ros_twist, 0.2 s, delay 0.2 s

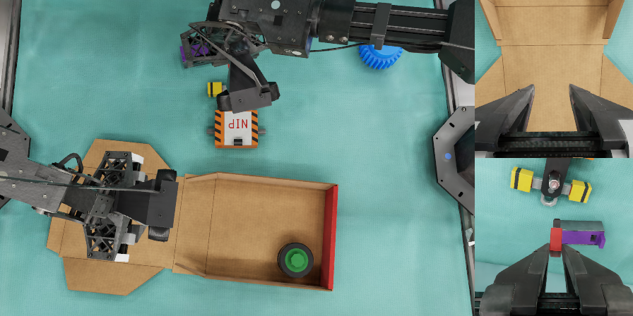R 169 7 121, 18 3 -98, -22 97 -1, 11. L -99 146 112, -4 -31 -95, -99 11 1, 36. Camera -160 13 786, 22 -2 -98, -1 -100 2

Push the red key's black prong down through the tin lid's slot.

right_twist: {linear: {x: 0.026, y: 0.054, z: -0.018}, angular: {x: 0.04, y: -0.31, z: 0.08}}
right_gripper: {position: 0.000}
left_twist: {linear: {x: 0.000, y: 0.000, z: 0.000}, angular: {x: 0.00, y: 0.00, z: 0.00}}
left_gripper: {position: 0.036}
